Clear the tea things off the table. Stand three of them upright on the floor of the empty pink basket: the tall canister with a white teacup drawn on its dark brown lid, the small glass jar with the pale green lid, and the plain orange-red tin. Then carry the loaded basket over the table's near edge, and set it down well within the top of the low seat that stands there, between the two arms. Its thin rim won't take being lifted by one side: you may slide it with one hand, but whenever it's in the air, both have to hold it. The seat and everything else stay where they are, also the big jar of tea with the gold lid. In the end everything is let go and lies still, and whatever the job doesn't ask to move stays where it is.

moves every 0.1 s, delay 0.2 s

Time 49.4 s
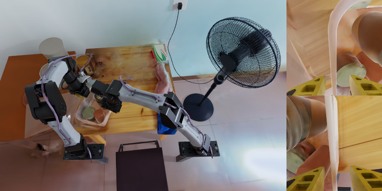C563 R457704334473596507592527471032 L419704352519596480593476473030

R494508502 L501509508503501500500
R497508501 L501505507
R499508500 L501504504
R500507500501500499493 L502504503501501499493
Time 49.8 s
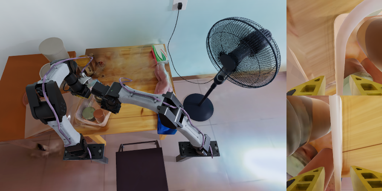C563 R455706335470595508591531471032 L419707354519597483593477473030

R501507499500500499493 L502504502500501499493
R501505500500500499486 L502504502500501499486
R501503500500500500486 L501503501500501499486
R500501500500500500488 L501501501500501499489
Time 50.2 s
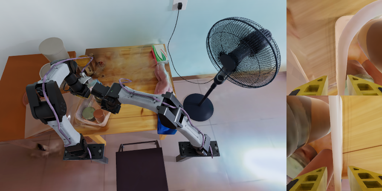C563 R455707335471595508591530471021 L419708354519597483593477473019

R500500500500500500491 L499501501501501501492
R502499500500500499493 L497501502501501502494
R503500499500500499495 L497501502501501502495
R503500499499500498495 L497501502501501502495
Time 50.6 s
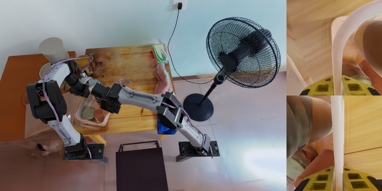C563 R455707335470595509591532472007 L420708354521596483593475473006

R503500500500500499495 L498501502501501502495
R502499500 L498501502
R502500500 L498501502
R502500500 L498501502
R502500500 L498501502
R502500500 L498501501
L498501501
R502500500 L498501500
L498501500
L498501501
L498501501
R505488499 L501489499500500501494
R508476499500498499494 L503477497500499501494
R518465496500497499494 L512466493501497501494
R527454493500495500494 L520456488501495501494
R544454486500493501494 L535455479501493501494
R556457481501491502494 L548458471501490500494
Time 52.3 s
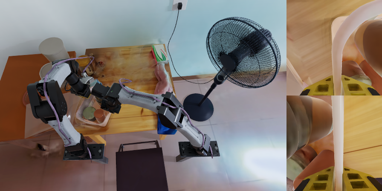C563 R457706334472596508591529471007 L423706353520596482593475472006

R565467476501489502494 L558468466501489499494
R566478474500488502494 L559480463500488499494
R564485475500488503494 L557486464500488500494
R563487476500488503494 L556488464500487500494
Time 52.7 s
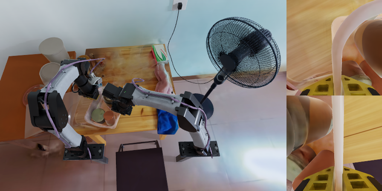C563 R477698327473596508593528476007 L441698344521596484594475476007

R559487471500488503494 L553488459500487500494
R556487467500487503494 L550487454500487500494
R549487459500488504494 L543488446499487500494
R544487453499488504494 L538489439499487500494
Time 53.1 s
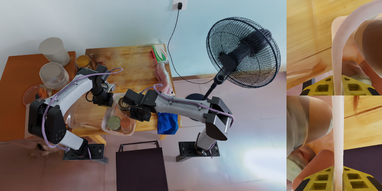C563 R498698317473596505595527483007 L461698332522597487595475483007

R535488446499489504495 L530490431498488500494
R528488442499490504494 L524490427498488501494
R519489438499491505494 L515491424497489501494
R513489436499492505494 L510492423497489500494
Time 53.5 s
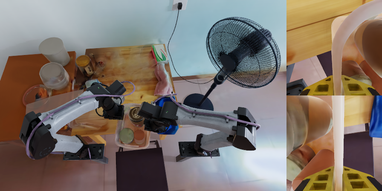C563 R513697300474596503596526492007 L475697312524597490596475491007

R507490435498493505494 L504493421496489500494
R504490434498493505494 L501493421496489500494
R502494435498494505494 L499498422495489500494
R502499436497494505494 L500503423495489500494
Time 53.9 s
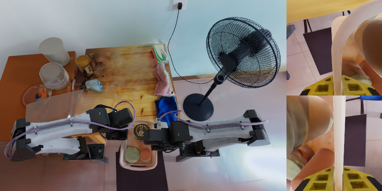C563 R518697279474597501597526501007 L479697288524597494597476498007

R499513445497496505495 L498516435495490500494
R497525454497497505494 L497528445495492501494
R495539469498499504494 L496541464495494502494
R494545479498500504494 L496548476495496502494
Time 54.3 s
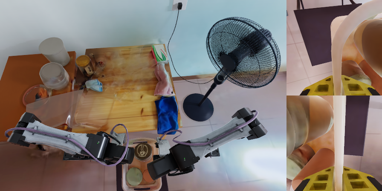C563 R520702260473596499596527508007 L480702266526596496596474505007

R493549488497501504494 L495552486495497502494
R493551491497501504494 L494553490495498502494
R493551491496501504494 L494553490494499502494
R492551491496501504494 L494553490494499502494
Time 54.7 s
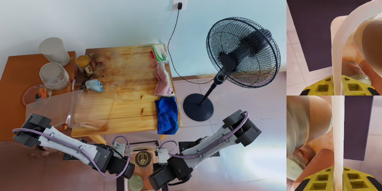C563 R520720257473596500596527509007 L481720263527596498596473507006

R493547491496501504494 L494549490494499502494
R493543491496500503494 L493545490493499502494
R494534491496501503494 L493536490493499502494
R494527491496500503494 L493530491493499503494
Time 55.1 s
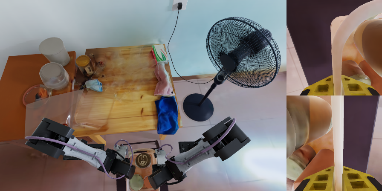C563 R520738257473596501596527509007 L481738263527596498596473507006

R495520492496500503494 L493522491494499503494
R495516492496500503494 L492518491494499503494
R495512492496500503494 L491514491494499504494
R495510492496500503494 L491512491494499504494
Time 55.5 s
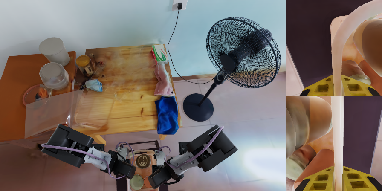C563 R520746257473596500596527509007 L481747262528596498596472507006

R495508492496500503494 L491510492494499504494
R495508493496500502495 L491510492494500504494
R495508493497500502495 L490510492494500504494
R496509493497500502495 L491511492494500504494
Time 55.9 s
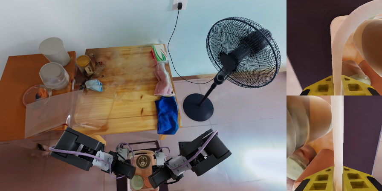C563 R520750257472596500596528509007 L481750262528596497596472507006

R495505493497500502495 L491508492494499504494
R496503494497500502494 L490505493495500505494
R495501497 L490503495497500505494
R495501497 L489503496497500505494
